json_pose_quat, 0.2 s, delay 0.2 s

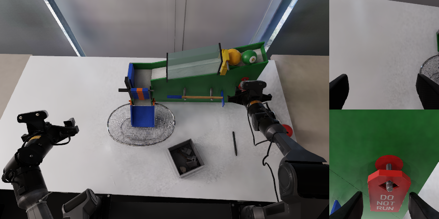R 477 -288 173, 88 2 -47, 5 -100 6, 53. L 243 391 266, 75 17 -64, 22 -97 0, 81. Camera 3 0 875, 46 5 -89, 6 -100 -2
{"right": {"position": [0.477, -0.288, 0.173], "rotation": [0.012, 0.857, 0.039, 0.514], "gripper": 0.053}, "left": {"position": [0.243, 0.391, 0.266], "rotation": [0.049, -0.901, -0.102, -0.420], "gripper": 0.081}}

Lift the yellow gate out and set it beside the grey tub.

{"right": {"position": [0.442, -0.278, 0.224], "rotation": [0.010, 0.860, 0.036, 0.508], "gripper": 0.020}, "left": {"rotation": [0.049, -0.901, -0.102, -0.419]}}
